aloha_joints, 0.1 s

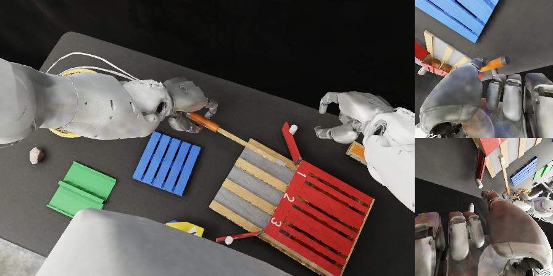R joints 114 -22 -66 69 -40 -18 10, 577 -147 143, 0 35 -94, -100 0 -1, 35, tips -46 -74 196, -43 -118 194, -21 -78 98, -2 -81 93, 17 -87 81. L joints 100 -20 -61 68 -57 -27 5, 520 114 59, 0 -27 -96, 98 -20 5, 16, tips -42 87 192, -41 111 191, -19 78 100, 0 81 94, 19 84 83. Camera 197 -11 842, 34 12 -93, 34 -94 0
[1.752, -0.355, -1.059, 1.180, -1.003, -0.471, 0.086, 0.17, -0.042, 0.087, 0.192, -0.041, 0.111, 0.191, -0.019, 0.078, 0.100, 0.000, 0.081, 0.094, 0.019, 0.084, 0.083, 1.997, -0.384, -1.156, 1.206, -0.702, -0.306, 0.169, 0.37, -0.046, -0.074, 0.196, -0.043, -0.118, 0.194, -0.021, -0.078, 0.098, -0.002, -0.081, 0.093, 0.017, -0.087, 0.081]

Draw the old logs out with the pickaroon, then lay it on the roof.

[1.738, -0.332, -1.052, 1.174, -0.998, -0.470, 0.065, 0.00, -0.042, 0.087, 0.192, -0.041, 0.111, 0.191, -0.019, 0.078, 0.100, 0.000, 0.081, 0.094, 0.019, 0.084, 0.083, 1.997, -0.384, -1.156, 1.206, -0.702, -0.306, 0.169, 0.40, -0.046, -0.075, 0.196, -0.043, -0.118, 0.194, -0.021, -0.078, 0.098, -0.002, -0.081, 0.093, 0.017, -0.087, 0.081]
